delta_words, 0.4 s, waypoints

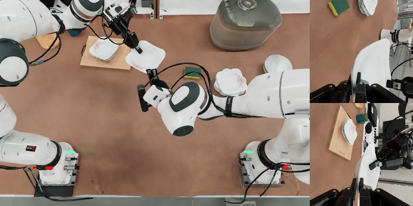R -33 723 426, -34 39 86, -8 -92 38, 10. L -85 742 555, 61 58 -54, 42 -81 -40, 10. Camera 1032, -1 93 36, 100 1 0

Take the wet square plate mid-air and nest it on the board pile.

R right 2 down 1 away 3 tipaway 0 open 21 L right 0 tipaway 0 close 10
